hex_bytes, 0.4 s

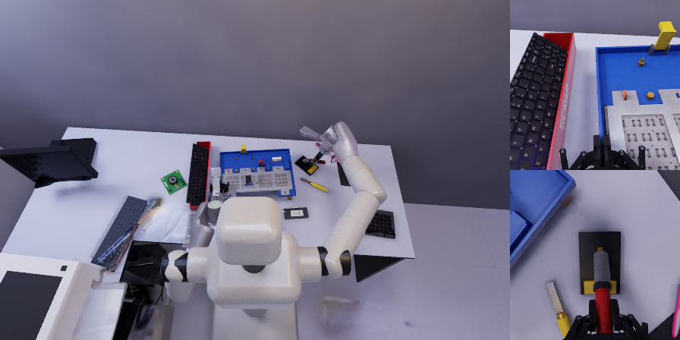R 304 1197 762, -14 98 15, 71 -1 71, 19. L -174 1199 637, -5 56 83, 100 0 6, 4. Camera 1288, 0 86 51, 100 0 0

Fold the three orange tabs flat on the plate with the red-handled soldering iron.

7208046CF80F7EB7EEFFF800800800805802804FFF
